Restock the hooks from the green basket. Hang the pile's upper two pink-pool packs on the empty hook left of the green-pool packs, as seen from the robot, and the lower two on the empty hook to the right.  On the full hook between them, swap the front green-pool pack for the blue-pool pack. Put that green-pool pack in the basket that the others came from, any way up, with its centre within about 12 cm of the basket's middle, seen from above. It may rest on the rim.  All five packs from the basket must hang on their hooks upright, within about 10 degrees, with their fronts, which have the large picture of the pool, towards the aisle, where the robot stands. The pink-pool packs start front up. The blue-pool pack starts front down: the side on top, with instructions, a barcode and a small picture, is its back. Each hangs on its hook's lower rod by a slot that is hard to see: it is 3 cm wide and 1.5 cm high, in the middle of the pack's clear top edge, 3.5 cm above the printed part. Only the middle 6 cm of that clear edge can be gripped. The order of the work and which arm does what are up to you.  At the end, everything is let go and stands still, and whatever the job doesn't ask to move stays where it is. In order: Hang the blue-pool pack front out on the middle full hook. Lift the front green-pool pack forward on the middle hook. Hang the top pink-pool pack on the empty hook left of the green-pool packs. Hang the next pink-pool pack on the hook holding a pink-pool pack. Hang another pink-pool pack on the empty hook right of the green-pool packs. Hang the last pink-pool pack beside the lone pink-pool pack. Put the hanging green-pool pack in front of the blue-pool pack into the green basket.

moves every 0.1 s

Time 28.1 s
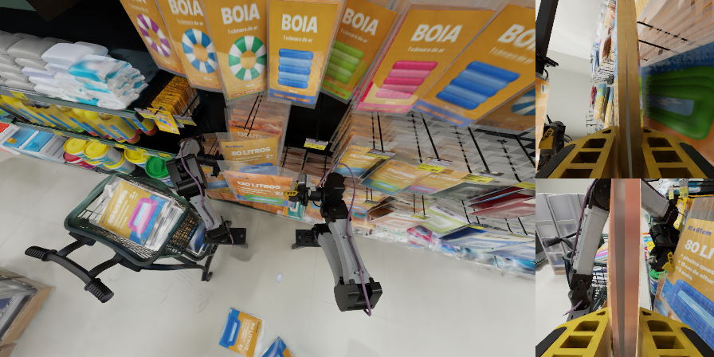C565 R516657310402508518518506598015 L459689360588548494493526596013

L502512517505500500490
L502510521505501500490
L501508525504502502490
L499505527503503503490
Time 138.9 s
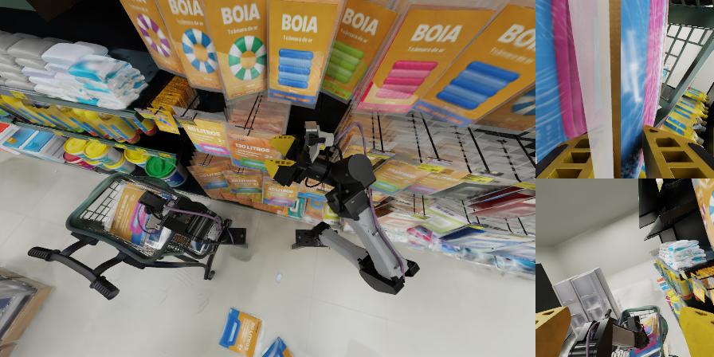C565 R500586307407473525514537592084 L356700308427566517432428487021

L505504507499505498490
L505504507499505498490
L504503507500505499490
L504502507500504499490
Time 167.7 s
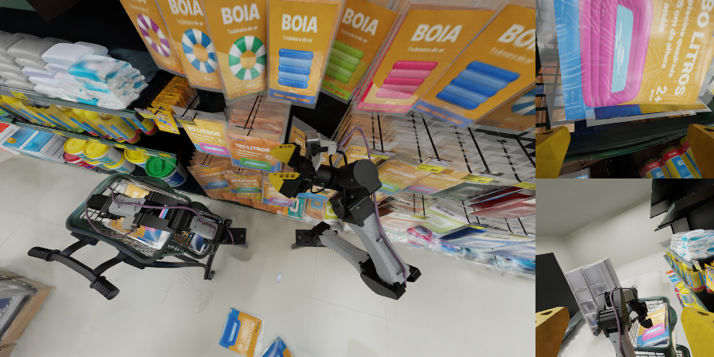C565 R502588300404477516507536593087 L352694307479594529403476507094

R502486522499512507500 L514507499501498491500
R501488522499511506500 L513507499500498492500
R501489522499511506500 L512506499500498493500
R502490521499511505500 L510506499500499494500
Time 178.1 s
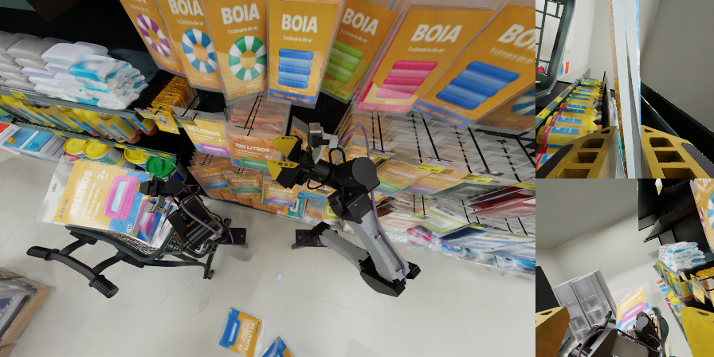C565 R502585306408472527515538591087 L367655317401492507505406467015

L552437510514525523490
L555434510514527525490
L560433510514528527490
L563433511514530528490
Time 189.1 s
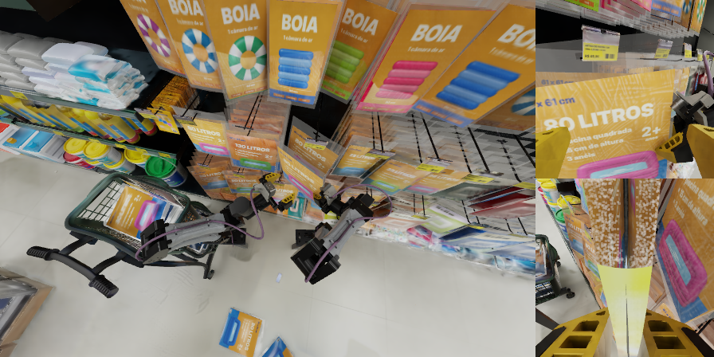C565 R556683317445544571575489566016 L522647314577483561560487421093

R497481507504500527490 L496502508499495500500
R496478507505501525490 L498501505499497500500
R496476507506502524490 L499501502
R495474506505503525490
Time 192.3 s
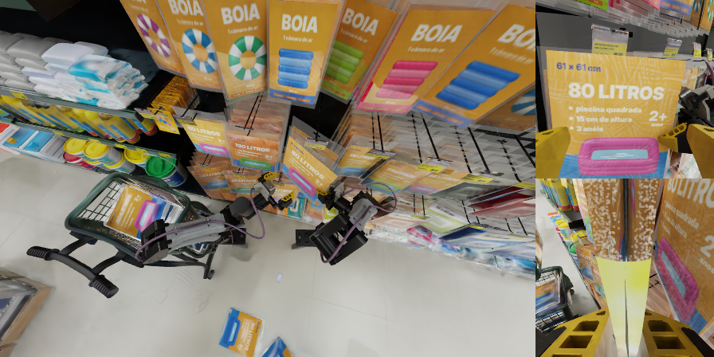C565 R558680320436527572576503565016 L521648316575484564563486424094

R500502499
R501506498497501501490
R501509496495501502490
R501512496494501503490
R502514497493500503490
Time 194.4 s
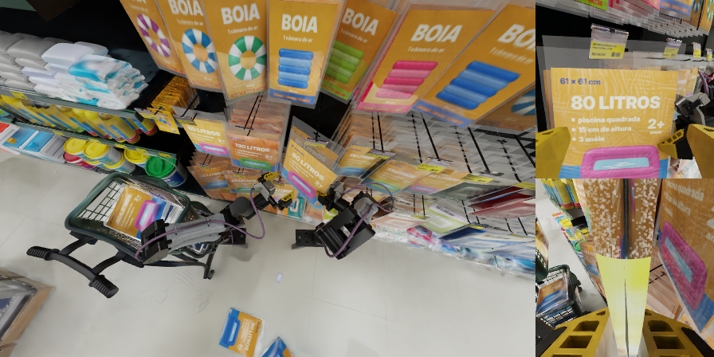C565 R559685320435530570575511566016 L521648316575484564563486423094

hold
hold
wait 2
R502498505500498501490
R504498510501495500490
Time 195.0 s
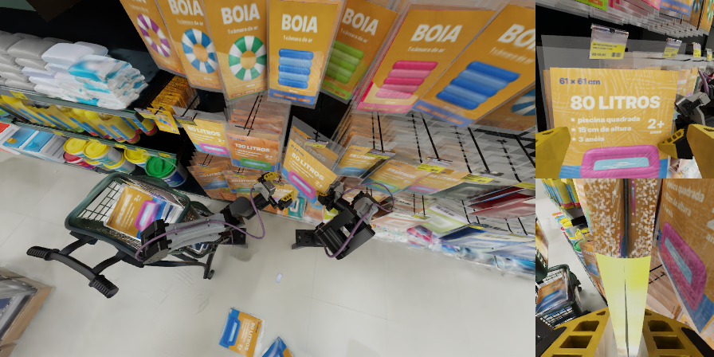C565 R559685320434530569574511566016 L521648316575484564563486423094

R505498515501494500490
R507499518501495500490
R507500519
R508500521
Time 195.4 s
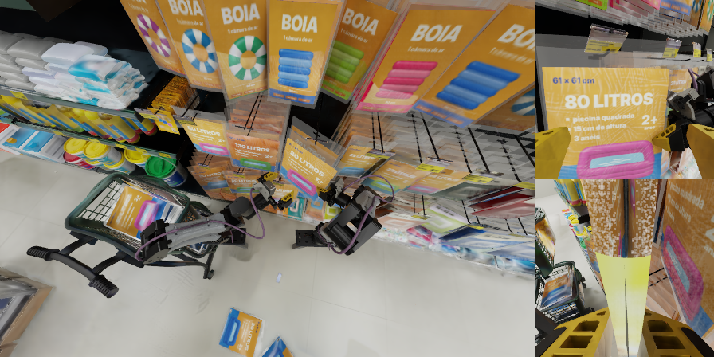C565 R560685324430531564570511571016 L521648316575484564563486423094

R508500522
R509500524502502502490
R509503520503502502490
R508506516504502502490
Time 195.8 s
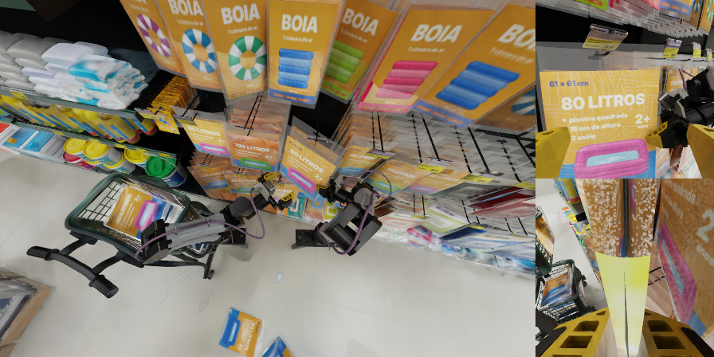C565 R561686329430532563569513571016 L521648316575484564563486423094

R507509512505502501490
R505511509505502501490
R503513507504501501490
R501515506503501502490
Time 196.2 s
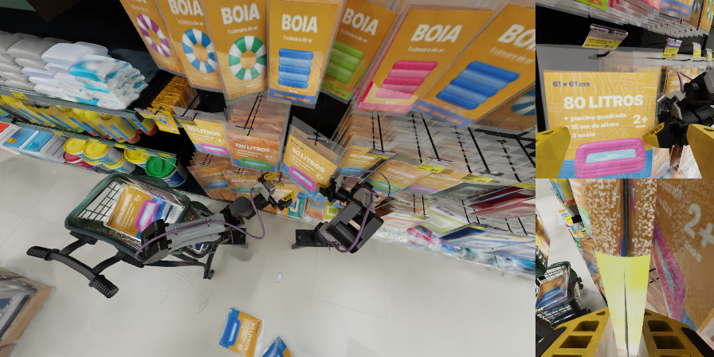C565 R562688331430530565571511570016 L521648316575484564563486423094

R503513511
R504512515503500500490
R507509520503499498490
R509507522503499498490
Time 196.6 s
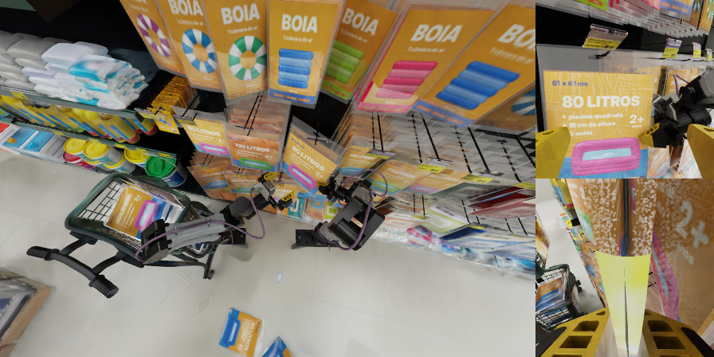C565 R563690334429527565570511571016 L521648316575484564563486423094

R511505522504498497490
R514503523504498495490
R512503517504499495490
R508503511503500496490
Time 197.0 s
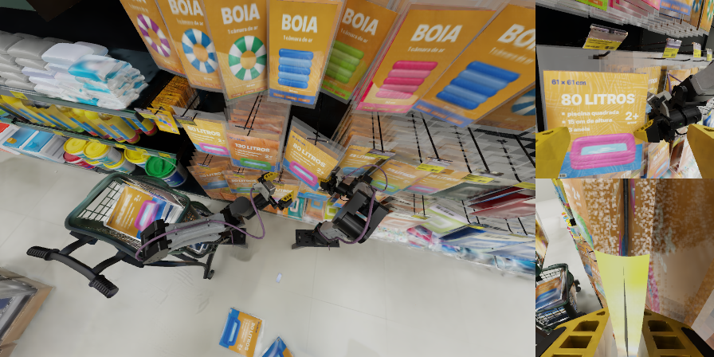C565 R565690339428527564569510572016 L521648316575484564563486423094

R505503507503500496490
R504503506503500497490
R504502506503500497490
R504503505503500497490
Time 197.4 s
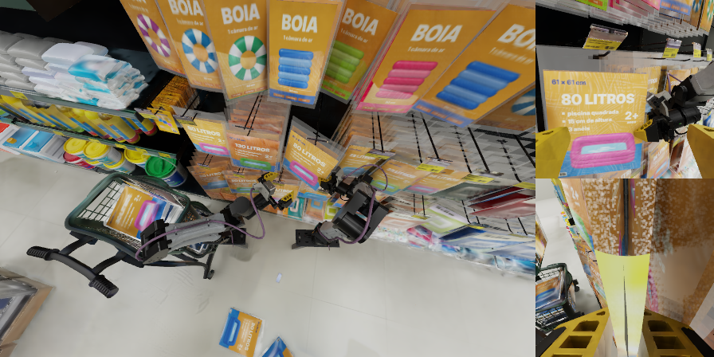C565 R565690340429527565569508572016 L521648316575484564563486423094

R503502505503500497490
R502502503502499498490
R501502502
R500502501
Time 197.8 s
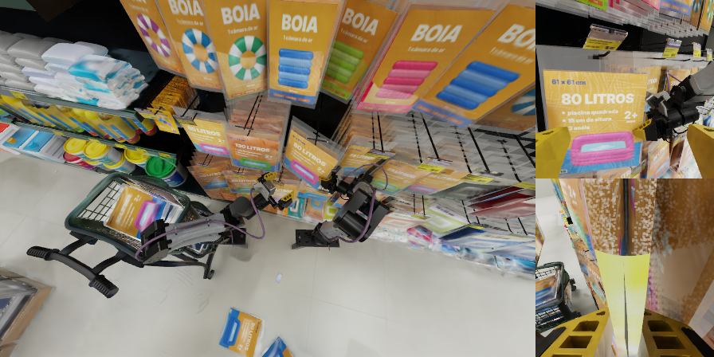C565 R566691341429527565569506572016 L521648316575484564563486423094

hold
hold
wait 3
R500501499499500499517 L510500508501493502495
R500501499500500499517 L521500517501486504495
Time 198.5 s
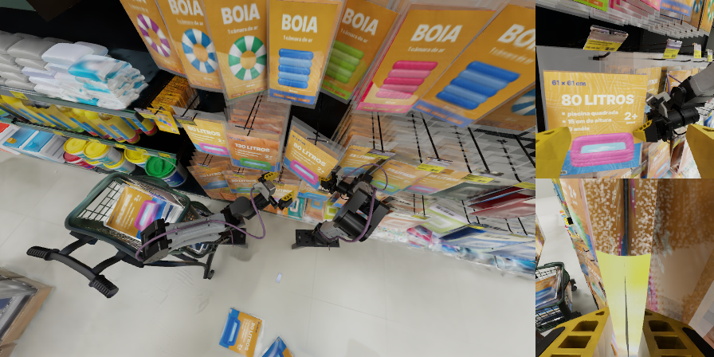C565 R566691341429527565569506573017 L521647316574483565563486424092

R506505497496501495518 L531500526502477505491
R513509494492502490500 L533501532503470506494
R520513487487503484500 L528498536504464504491
R525519480482503480500 L524492538506460501494
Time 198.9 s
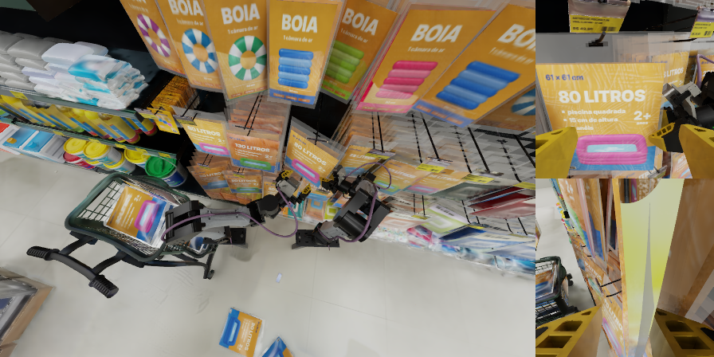C565 R570690341432533565569502572035 L539652325558491581581496441080

R525521471478501479500 L522493544506458500491
R522520465476498479500 L521499548505457500494
R520516448478506482500 L513501551504465499495
R519513432480514484500 L506500550504473499500
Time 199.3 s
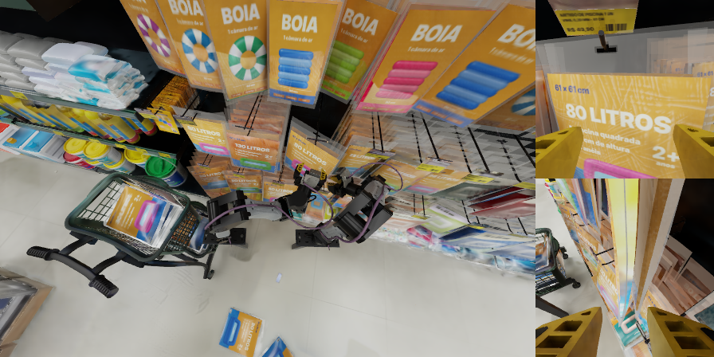C565 R579692332443553563574500568035 L551652339527486595596498472072

R527505431483523483500 L497499548505483499500
R532501440485526483500 L497499545506489499500
R538498459487523484500 L500502536505495500500
R541498472489521487500 L506504529505499502500
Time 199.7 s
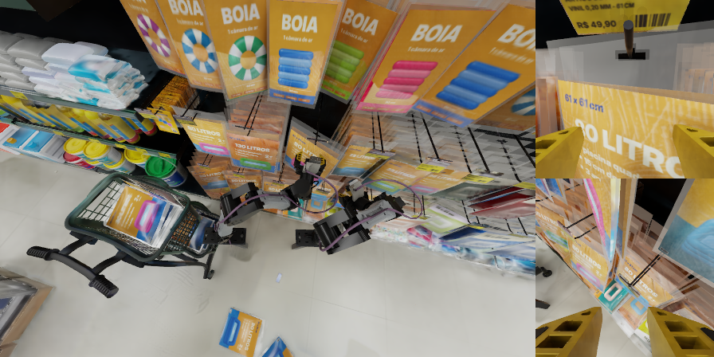C565 R591688316473565571589488545035 L550651354514481597599496485071

R537498482490517489500 L508504525504501502500
R535497486492516490500 L509504525504501502500
R524500489493512492500 L507504527503501502500
R516503490494509495500 L506505527503500502500
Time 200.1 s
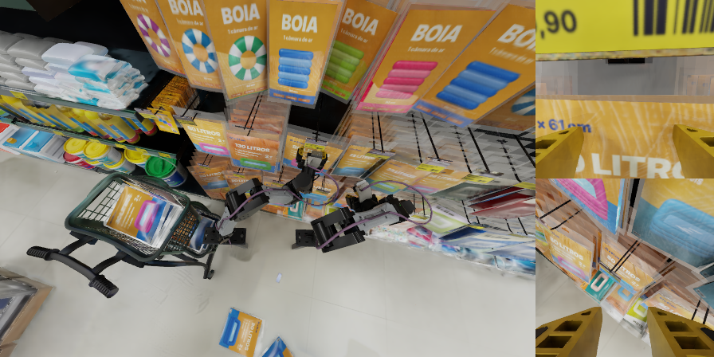C565 R599686314485568572592483535035 L553650360514477596599495484071

R510504492494506497500 L505506526503500503500
R508505492494505497500 L505507525502500503500
R507505492494504497500 L503508520502500504500
R507504492494504497500 L502509515501500504500
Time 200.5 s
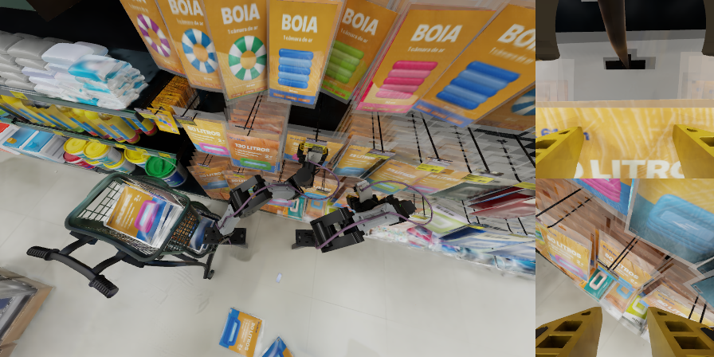C565 R600686313488569571593482533035 L554650366514474595598494484071

R506504494495504498500 L500509506500500504500
R504503496497502499500 L498509500499500504500
R502501498 L497509496499500504500
L496510493498499505500
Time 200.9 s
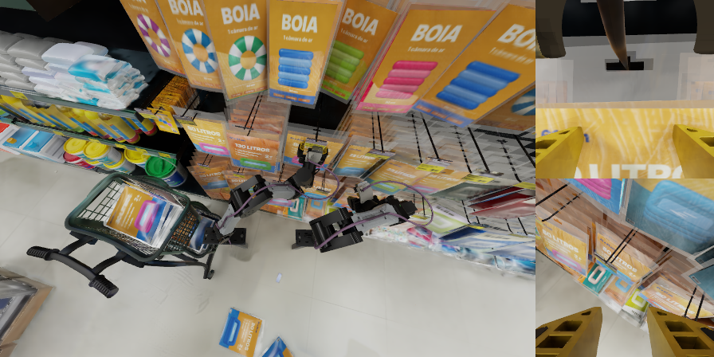C565 R601686312490572569593482532035 L555650366515473595598494483071

L493510483497499505500
L491509475495499506500
L485505459492498505500
L483498444491499504500
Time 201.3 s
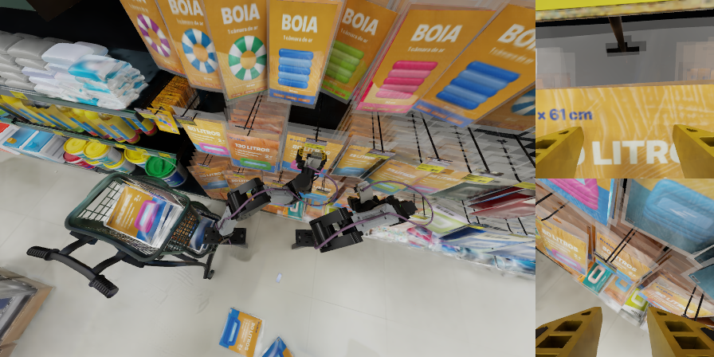C565 R601686312491572569593482532035 L553653358516478596598497483071

L479496437490498504500
L476500438489497504500
L480506462491496504500
L484512484493495505500
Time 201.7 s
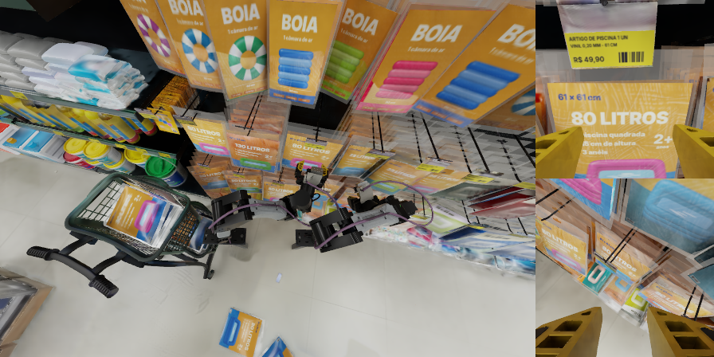C565 R601686312491572569593482532035 L550648338519485597598495480071

L489515499496495505500
L490515503497496506500
L492512503498497505500
L493512502498497505500
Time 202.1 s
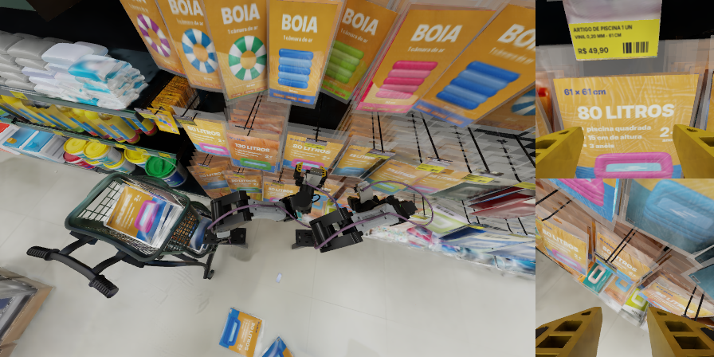C565 R601686312491572569593482532035 L549650338517487598598497483071

L494508502498498503500
L496503501
L497500500
L498497500
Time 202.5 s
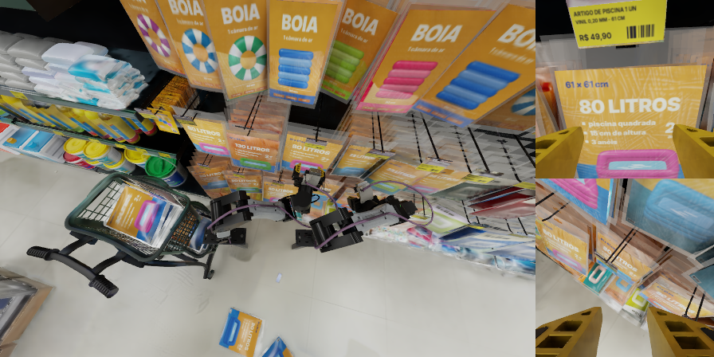C565 R601686312490572569593482532035 L547653339515490598599500485071

L499496500
L500497500
hold
hold
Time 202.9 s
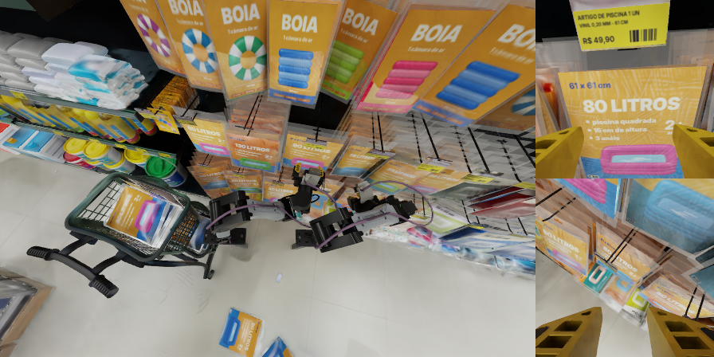C565 R601686312490572569593482532035 L547652339515489598599499485071

hold
hold
hold
hold
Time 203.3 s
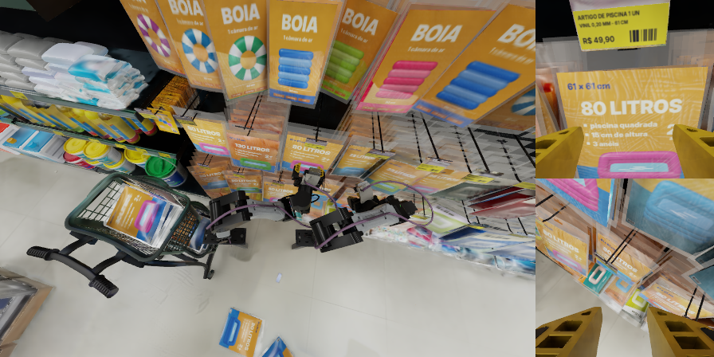C565 R601686312490572569593482532035 L547652339515489598599499485071

hold
L485501500494502496500
L470503501488505492500
L453506504480506486500
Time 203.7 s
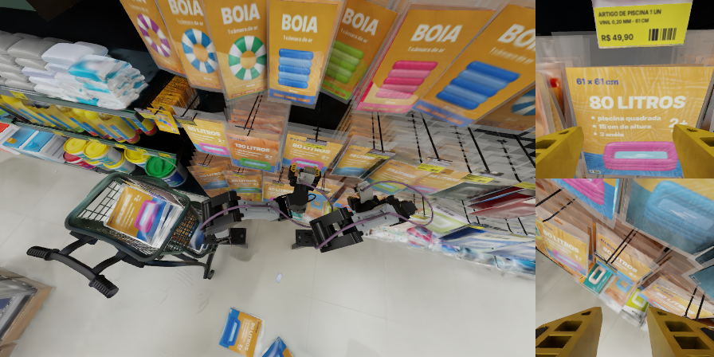C565 R601686312490572569593482532035 L540651339516494599598493483071

L447510508475507481500
L448521510469507479500
L451534511465507480500
L454541510462506480500
